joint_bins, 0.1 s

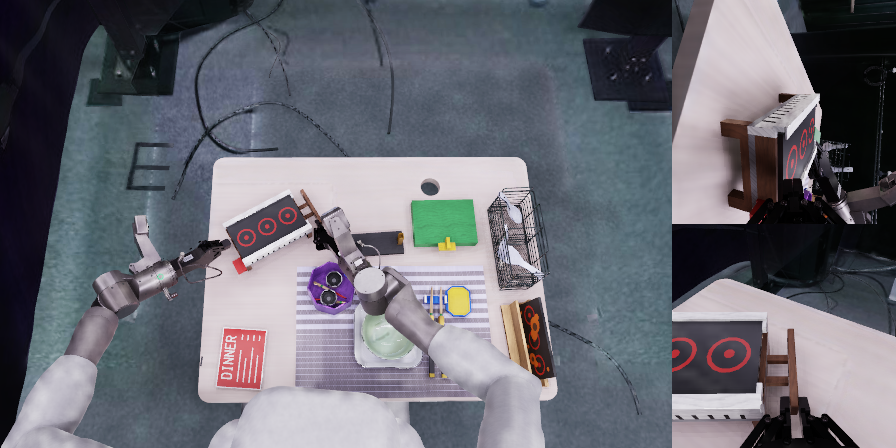R joints 29 20 -66 -68 42 5 -17, 534 3 47, 76 44 -48, 50 -87 0, 8. L joints -13 47 37 -68 -115 40 -19, 471 216 83, 55 -76 -35, 20 -28 94, 0. Camera 74 -17 1281, 35 -1 -94, -1 -100 1

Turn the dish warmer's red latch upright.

128 128 128 128 128 128 128 0 136 133 128 123 129 125 122 0
